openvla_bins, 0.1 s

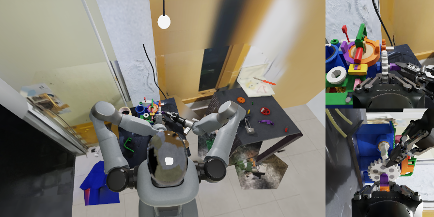R 15 33 1358, -86 -41 30, -3 -56 -83, 22. L -24 52 1331, 0 -31 95, 100 -1 0, 15. Camera 1247, -2 -54 -84

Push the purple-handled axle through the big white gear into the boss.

128 128 128 128 128 128 9 128 128 128 128 128 128 0
